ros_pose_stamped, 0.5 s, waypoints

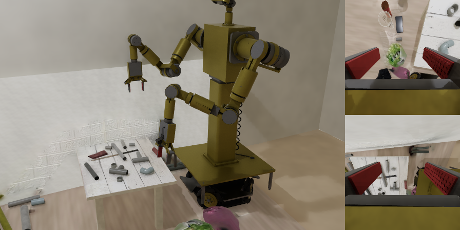R 454 -394 343, -3 -1 -100, -100 -1 3, 83. L 497 316 180, 15 8 -99, 15 -99 -6, 83. Camera 942 1679 945, -32 -88 -34, -94 34 0
right_pose: {position: {x: 0.4538, y: -0.3937, z: 0.3433}, orientation: {x: 0.710, y: -0.704, z: -0.008, w: 0.015}}
right_gripper: {position: 0.0830}
left_pose: {position: {x: 0.4970, y: 0.3163, z: 0.1803}, orientation: {x: -0.994, y: -0.073, z: -0.078, w: 0.035}}
left_gripper: {position: 0.0830}

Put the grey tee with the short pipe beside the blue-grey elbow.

right_pose: {position: {x: 0.4542, y: -0.3937, z: 0.3439}, orientation: {x: 0.710, y: -0.704, z: -0.007, w: 0.015}}
left_pose: {position: {x: 0.5136, y: 0.1425, z: 0.0981}, orientation: {x: -0.981, y: -0.045, z: -0.186, w: -0.011}}
